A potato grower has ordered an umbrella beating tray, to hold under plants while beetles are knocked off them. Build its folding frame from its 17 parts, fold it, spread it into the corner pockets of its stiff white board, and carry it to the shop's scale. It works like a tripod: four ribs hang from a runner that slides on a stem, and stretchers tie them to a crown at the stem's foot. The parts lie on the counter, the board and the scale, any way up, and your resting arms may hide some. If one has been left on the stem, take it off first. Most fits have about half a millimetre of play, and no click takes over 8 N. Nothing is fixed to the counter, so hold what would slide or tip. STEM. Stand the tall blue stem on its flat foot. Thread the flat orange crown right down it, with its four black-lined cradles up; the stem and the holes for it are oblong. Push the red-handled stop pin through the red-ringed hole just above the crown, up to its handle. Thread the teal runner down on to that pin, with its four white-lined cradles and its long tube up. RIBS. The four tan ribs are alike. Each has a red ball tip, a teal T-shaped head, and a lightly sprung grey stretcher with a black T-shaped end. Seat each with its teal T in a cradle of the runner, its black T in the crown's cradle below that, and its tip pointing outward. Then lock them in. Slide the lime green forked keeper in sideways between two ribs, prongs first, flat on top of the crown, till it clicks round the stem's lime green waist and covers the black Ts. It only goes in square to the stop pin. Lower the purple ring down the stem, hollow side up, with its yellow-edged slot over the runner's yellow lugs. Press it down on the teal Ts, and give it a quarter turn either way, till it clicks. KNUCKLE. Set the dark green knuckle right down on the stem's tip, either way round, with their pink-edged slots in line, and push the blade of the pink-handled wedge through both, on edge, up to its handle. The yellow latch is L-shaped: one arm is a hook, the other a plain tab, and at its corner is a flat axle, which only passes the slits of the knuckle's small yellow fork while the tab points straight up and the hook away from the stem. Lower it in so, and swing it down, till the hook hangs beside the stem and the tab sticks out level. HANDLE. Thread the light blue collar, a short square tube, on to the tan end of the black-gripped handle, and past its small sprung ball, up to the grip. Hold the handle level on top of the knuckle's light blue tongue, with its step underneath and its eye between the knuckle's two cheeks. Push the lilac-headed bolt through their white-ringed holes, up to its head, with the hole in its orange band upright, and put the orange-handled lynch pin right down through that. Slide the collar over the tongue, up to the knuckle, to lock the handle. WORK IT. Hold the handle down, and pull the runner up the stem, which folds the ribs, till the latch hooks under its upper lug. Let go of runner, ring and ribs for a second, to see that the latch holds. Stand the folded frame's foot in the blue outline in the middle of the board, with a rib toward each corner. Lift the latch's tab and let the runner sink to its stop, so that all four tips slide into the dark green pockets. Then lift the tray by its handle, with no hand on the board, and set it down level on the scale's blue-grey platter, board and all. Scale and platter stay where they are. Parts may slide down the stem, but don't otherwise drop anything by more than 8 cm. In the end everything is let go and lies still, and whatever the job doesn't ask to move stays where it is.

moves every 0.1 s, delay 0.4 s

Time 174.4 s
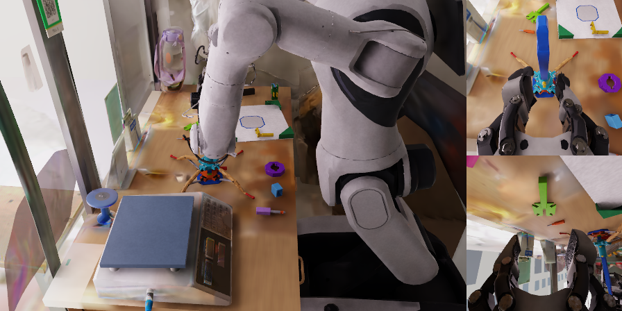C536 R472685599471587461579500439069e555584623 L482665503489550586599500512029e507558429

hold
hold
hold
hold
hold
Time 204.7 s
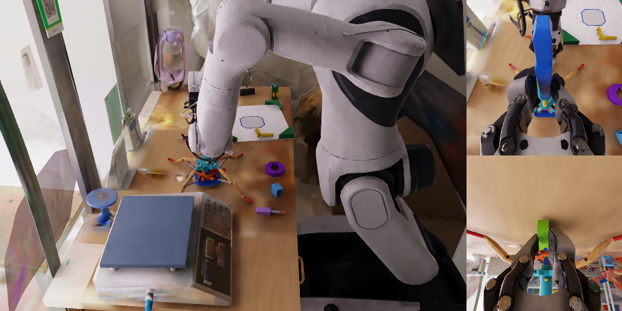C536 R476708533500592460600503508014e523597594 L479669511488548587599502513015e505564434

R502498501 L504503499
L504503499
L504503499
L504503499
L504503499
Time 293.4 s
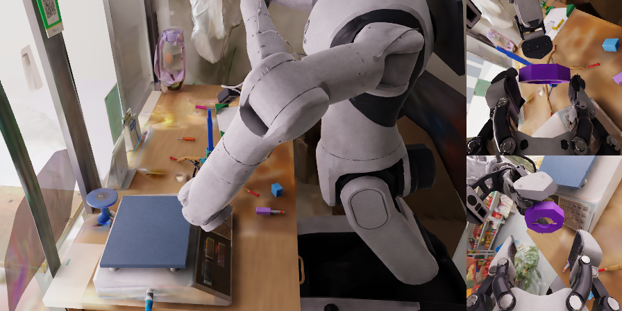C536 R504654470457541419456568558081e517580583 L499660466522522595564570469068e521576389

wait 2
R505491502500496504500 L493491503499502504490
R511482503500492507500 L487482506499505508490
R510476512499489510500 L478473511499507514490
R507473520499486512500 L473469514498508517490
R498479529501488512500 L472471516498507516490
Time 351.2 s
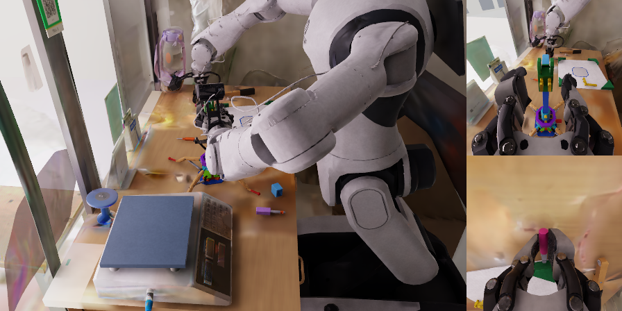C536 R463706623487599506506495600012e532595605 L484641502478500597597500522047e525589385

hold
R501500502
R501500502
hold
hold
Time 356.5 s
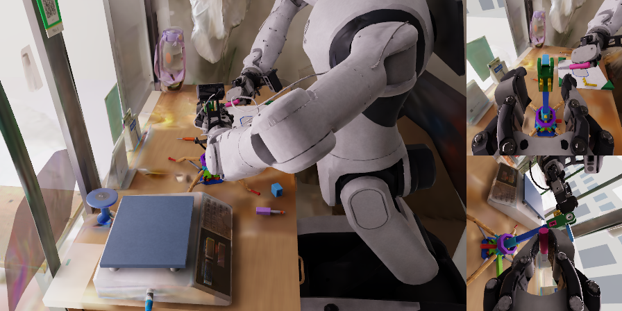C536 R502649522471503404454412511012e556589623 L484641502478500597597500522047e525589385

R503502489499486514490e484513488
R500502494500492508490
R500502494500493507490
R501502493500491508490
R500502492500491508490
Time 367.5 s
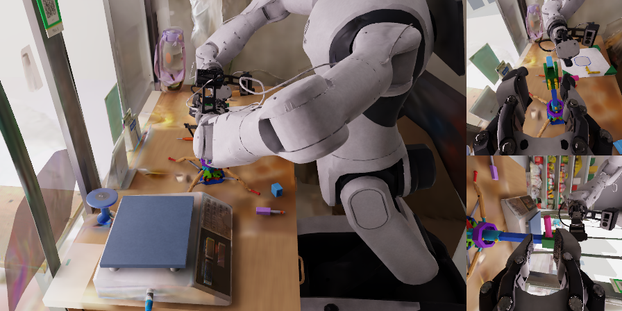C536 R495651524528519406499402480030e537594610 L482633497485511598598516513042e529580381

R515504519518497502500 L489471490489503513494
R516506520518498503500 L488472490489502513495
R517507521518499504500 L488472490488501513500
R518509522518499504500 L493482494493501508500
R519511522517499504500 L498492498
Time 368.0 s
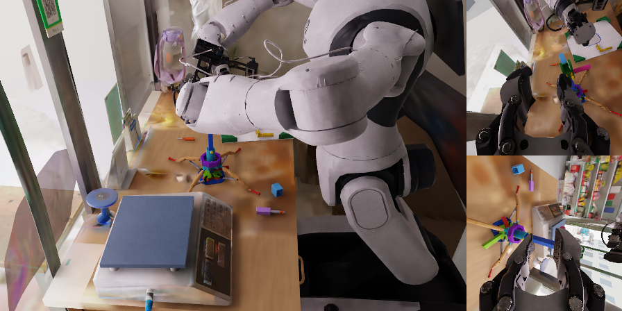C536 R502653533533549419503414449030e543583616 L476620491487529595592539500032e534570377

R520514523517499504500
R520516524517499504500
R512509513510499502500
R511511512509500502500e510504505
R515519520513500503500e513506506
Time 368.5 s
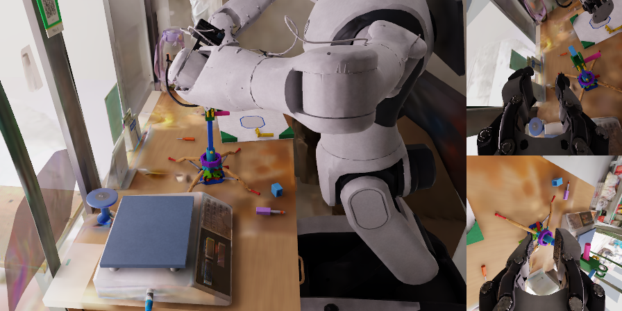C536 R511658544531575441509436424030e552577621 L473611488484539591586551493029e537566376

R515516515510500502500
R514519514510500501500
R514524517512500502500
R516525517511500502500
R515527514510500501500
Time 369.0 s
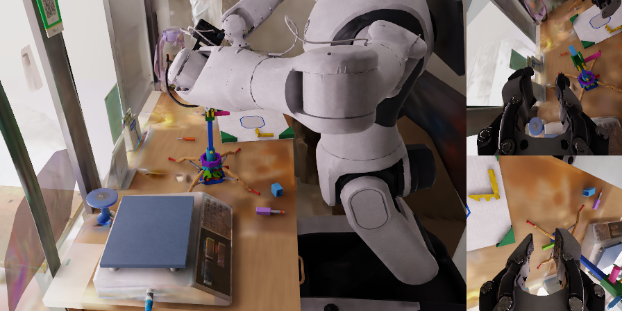C536 R519666554527587460512455411030e558577624 L473611488484539591586551493029e537566376

R513530514510501501500
R513529512510500501500
R510519507506500500500
R507516504504499500500
R504517505505499501500
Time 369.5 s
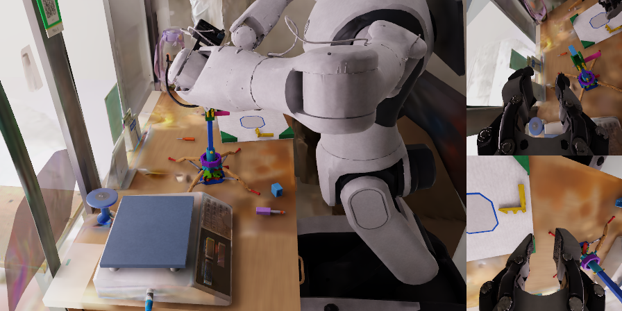C536 R525679563524594477512474404030e559579624 L473611488484539591586551493029e537566376

R505517505504500500500
R504514504503500500500
R503512504503500501500
R502509503503499501500e490497495
R502507502e490496495
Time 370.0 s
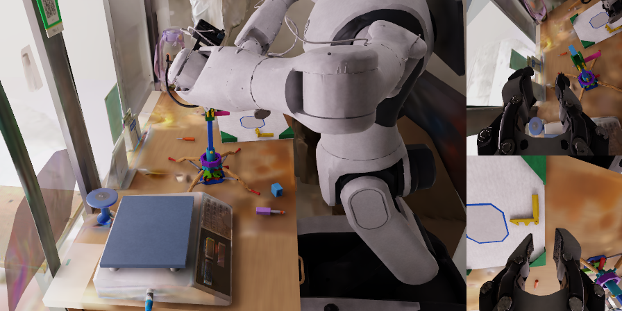C536 R528688566523597487512484402030e556580623 L473611488484539591586551493029e537566376

R500506502502500500500
R500506502502500501500
R502507502
R502506502502500500500
R501503502e494498497
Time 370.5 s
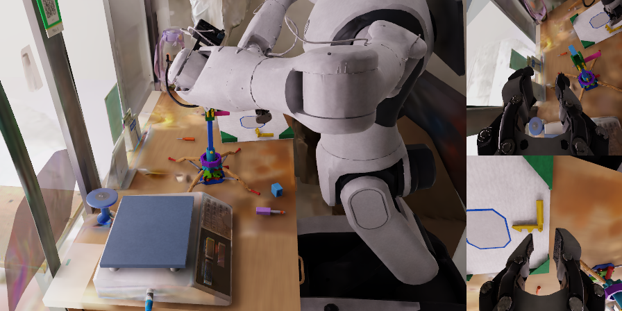C536 R529693567522597491512488401030e552580621 L473611488484539591586551493029e537566376

hold
hold
hold
hold
R500511500
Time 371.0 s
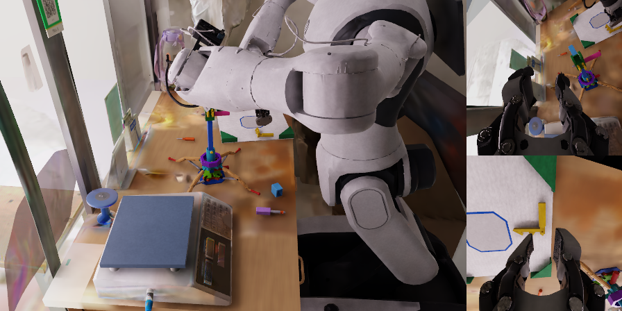C536 R530695568522597493512490401030e550581620 L473611488484539591586551493029e537566376

R501519500
R504519499
R503511499
R502509499
R501510499
R502510499
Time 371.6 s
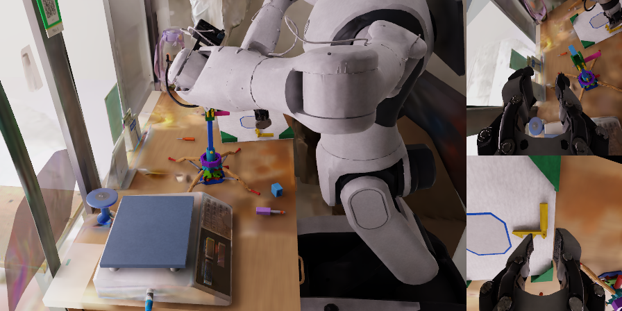C536 R529700568521598494512491401030e548582619 L473611488484539591586551493029e537566376

R502508499
R501507499
R501506499
R501506499
R501506499
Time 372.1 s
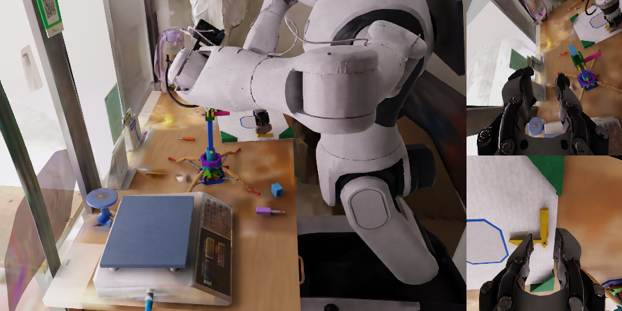C536 R530705568521597494512491401030e546585618 L473611488484539591586551493029e537566376

R501504499
R501502499500500500470
R500501499500500500470
R500500500500500500483
R500500500500500500489
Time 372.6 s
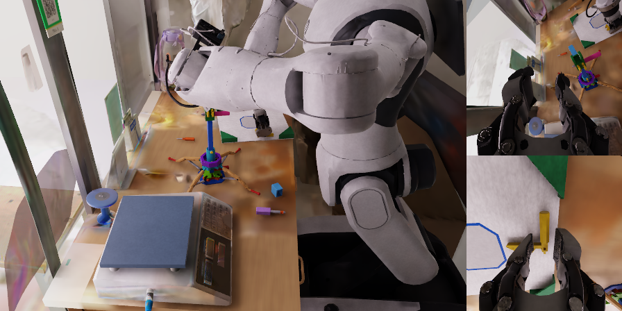C536 R530708568521597494512491401030e545587617 L473611488484539591586551493029e537566376

R501500500500500500489
R500500500500500500489
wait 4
R500494500
R500488499
R499477500
R498469501
R497479501
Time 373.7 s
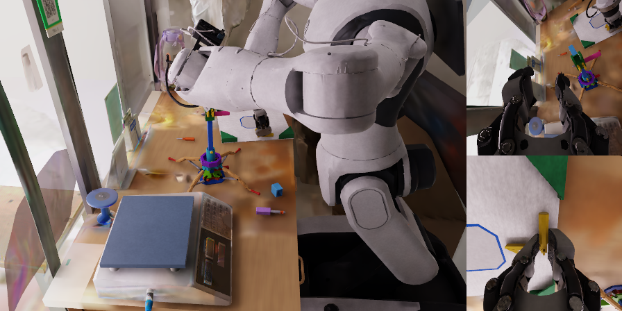C536 R530708568521597494512491401012e545587617 L473611488484539591586551493029e537566376

R497493500
hold
hold
R496488497499501499490
R491475494498502499490
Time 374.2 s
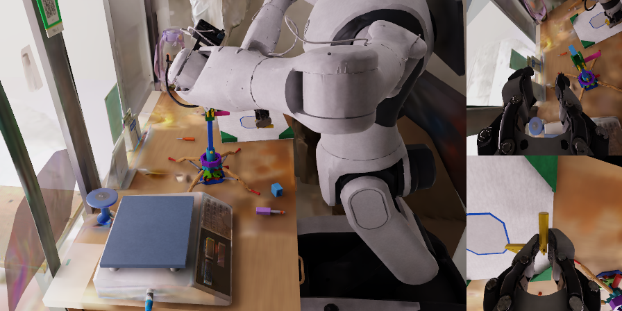C536 R530698567521598493512491401012e549581620 L473611488484539591586551493029e537566376

R481461489497505500490
R478453486496506500490
R474450485496506501490
R474450485496507500490
R473450485495507500490
R471451486495507500490
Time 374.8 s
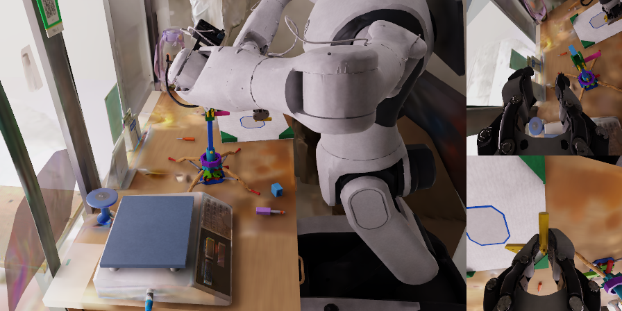C536 R526687564524597489507487401012e551578620 L473611488484539591586551493029e537566376

R470452486495508500490
R469453486495508500490
R469453486495509499490
R468454485494509499490
R466456484493510500490
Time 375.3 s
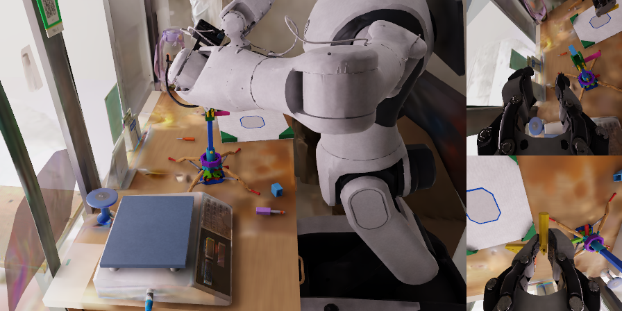C536 R514662557524595478494479402012e552570620 L473611488484539591586551493029e537566376

R465457484493511499490
R463458483493512498490
R461460483492513498490e486483484
R461465481491514498490e486485484
R460469483492515498490
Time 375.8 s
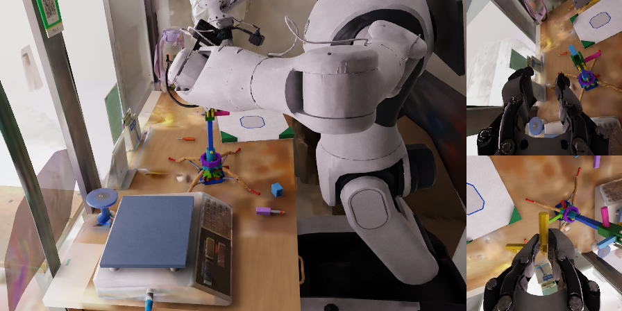C536 R499639548522591464476469408012e548564616 L473611488484539591586551493029e537566376

R464475482492515498490
R468482482491514498490
R479489487493509498490e492494490
R480492486493510498490e493493490
R475492484493514497490
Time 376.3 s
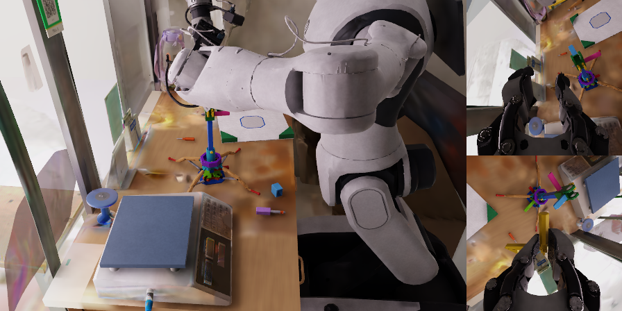C536 R480620539514583446453457423012e541559609 L473611488484539591586551493029e537566376

R476494480491516496490
R479498478490515497490
R486502478490515497490e499502500
R490504477490515496490e501498500
R496508478492514496490
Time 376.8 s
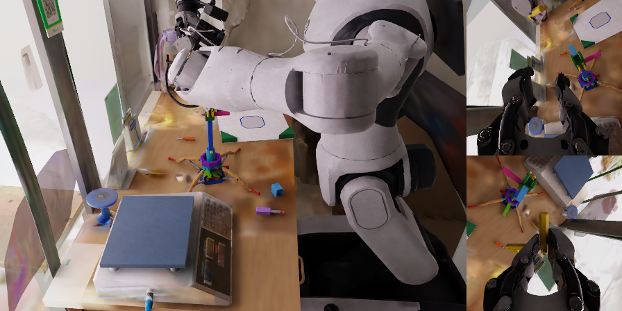C536 R467614530503573432435450443012e537559605 L473611488484539591586551493029e537566376

R500509477491514497490
R508512478490514496490
R512512480491513496490
R511510486494508497490
R511509490496505498490
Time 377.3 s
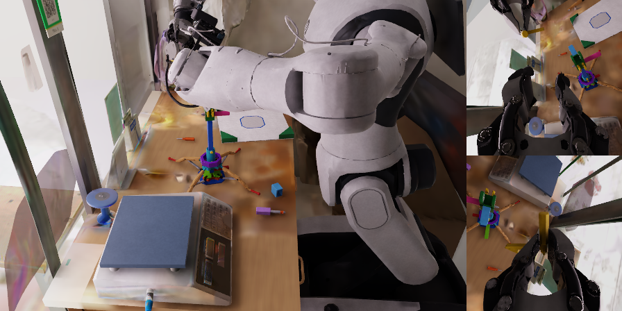C536 R459615518485559421420446474012e536562606 L473611488484539591586551493029e537566376

R509508493497506498490
R510507494497505498490
R508505495498503499490
R507505496498503499490
R505504496498503499490
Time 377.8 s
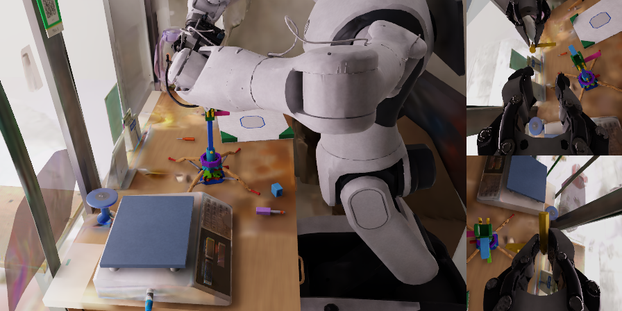C536 R463619510473550418415447496012e539565610 L473611488484539591586551493029e537566376

R505505496498502498490
R505504497498502499490
R505504497499503499490
R504504498
R502502499
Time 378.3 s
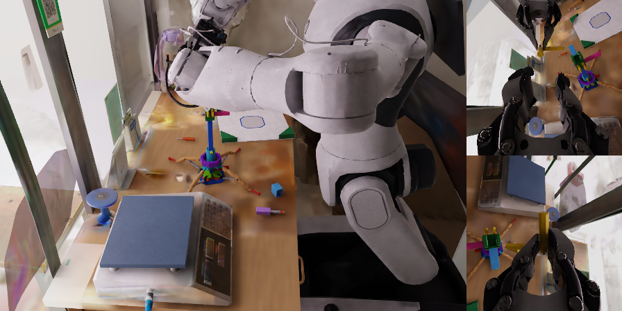C536 R466621507468547418414449503012e541567612 L473611488484539591586551493029e537566376

hold
hold
hold
L498504509
L496507517
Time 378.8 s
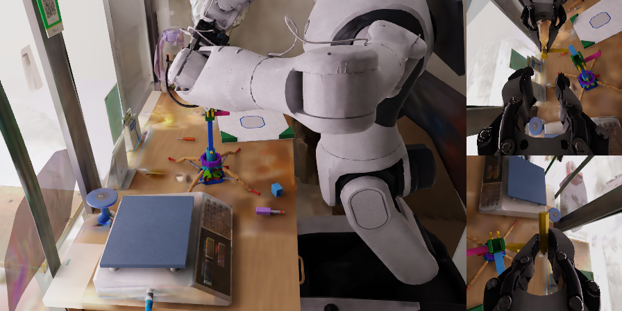C536 R468622506467547418414450506012e541567613 L473611488484539591586551493029e537566376

L497511522
L496510522
L497509520
L498506514
L499505511
L498505510
L499504509
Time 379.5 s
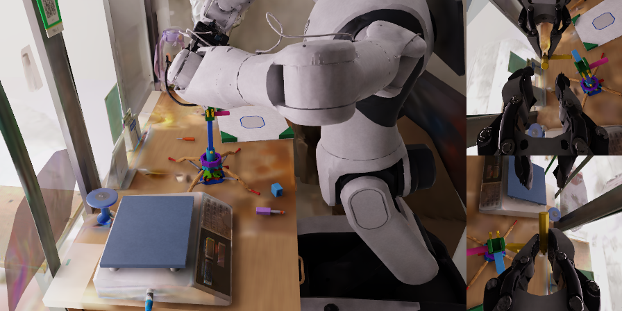C536 R468622506467547418414450507012e541567613 L471615496484539591586551493029e531565381

L499503508
L499502505
L499502505
L499502506
L499502507
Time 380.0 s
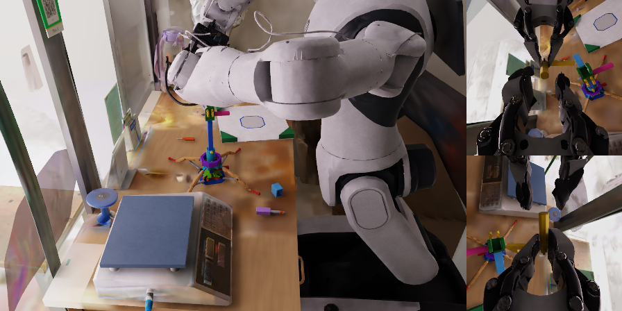C536 R468622506467547418414450507012e541567613 L470618501484539591586551493029e526566384

L499502506
L499501504500499500472
L500501502500499500472
L501500502500500500485
L501499502500501500489
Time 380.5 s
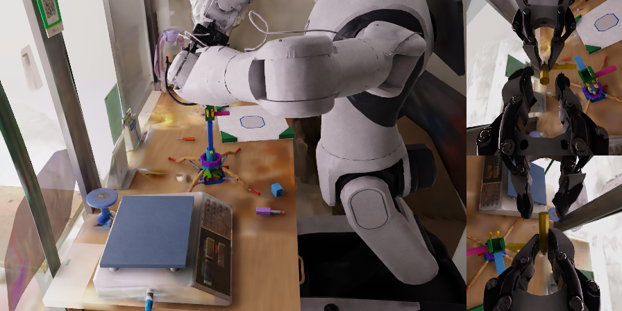C536 R468622506467547418414450507012e541567613 L470619504484539591586551493029e525566386

L501499501500501500489
L501499501501500500489
hold
hold
hold
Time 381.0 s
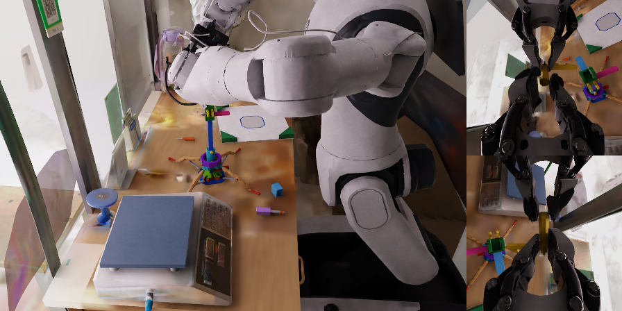C536 R468622506466547418414450507012e541567613 L469619504483540590586551493012e524566387

hold
R500500500499500500516
R500500500499500500516
R500500500500500500512
L499502499
L499502499
L499502499
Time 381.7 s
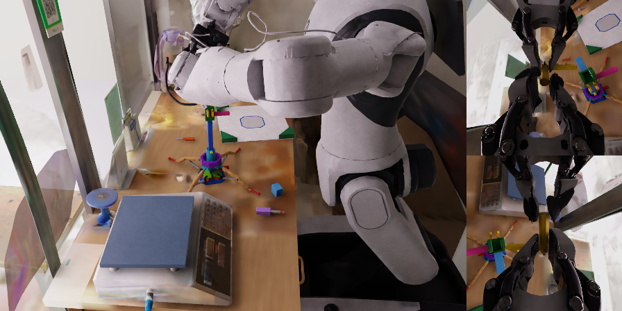C536 R468622506467546418414450507019e541568613 L470619505484539591586551494012e524566387

hold
R502495508
R505491515
R505491517
R503495510
R503496507
R504496508
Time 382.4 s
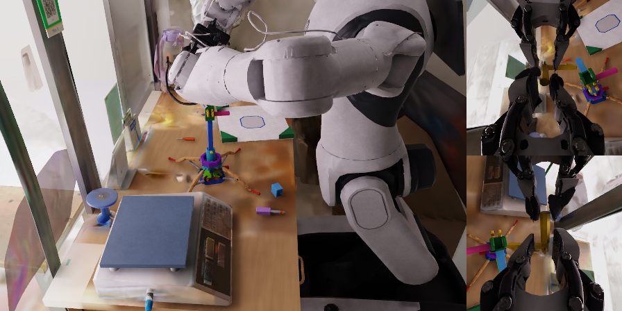C536 R469621508467546418414450506026e543568614 L470619505484539591586551494012e524566387

R503496509
R502497507
R502498506
R502498505
R502497505
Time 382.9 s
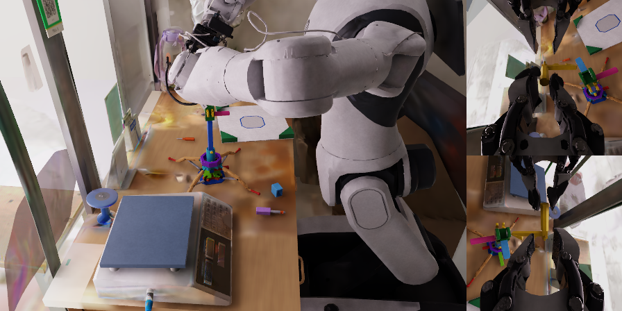C536 R471618513467546418414450507026e548568617 L470619505483539591586551494012e524566387

R502497506
R501499504
hold
hold
hold
